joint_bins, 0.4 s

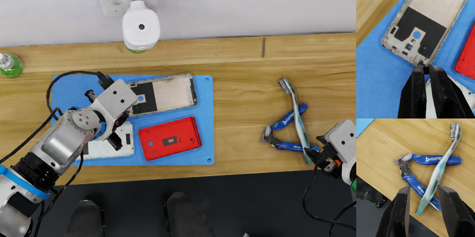R joints 3 -53 -9 15 14 17 58, 237 -299 88, 48 43 -77, 65 -76 -2, 29. L joints -42 30 -42 13 -24 48 -20, 300 65 40, 35 -43 -83, -74 -67 3, 7. Camera 144 9 864, 18 -6 -98, 1 -100 6

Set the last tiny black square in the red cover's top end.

128 128 128 128 128 128 128 96 131 121 117 113 129 135 132 0
